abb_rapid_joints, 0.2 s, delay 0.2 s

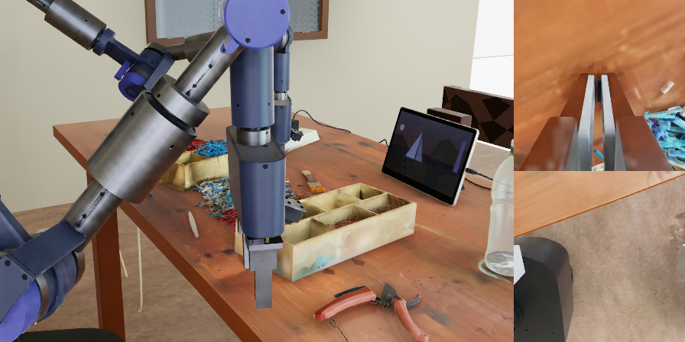R joints 119 -68 -67 -105 13 139 -4, 425 -480 111, 3 1 -100, -2 -100 -1, 90. L joints 36 85 -54 -58 -34 101 -36, 596 230 17, 0 0 -100, -14 -99 0, 4. Camera 312 -1129 452, 16 94 -30, 99 -17 1
T_ROB_R: MoveAbsJ [119.3,-68.4,-66.8,-105.3,13.1,138.6,-4.2], vmax, fine, tool0;
T_ROB_R: g_MoveTo 89.5;
T_ROB_L: MoveAbsJ [35.8,85.0,-54.0,-57.8,-34.0,101.4,-36.0], vmax, fine, tool0;
T_ROB_L: g_MoveTo 4.0;

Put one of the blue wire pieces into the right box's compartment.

T_ROB_R: MoveAbsJ [119.2,-68.6,-67.0,-105.4,13.0,138.6,-4.0], vmax, fine, tool0;
T_ROB_L: MoveAbsJ [34.7,84.8,-54.6,-60.4,-34.5,104.7,-37.0], vmax, fine, tool0;
T_ROB_L: g_MoveTo 0.0;
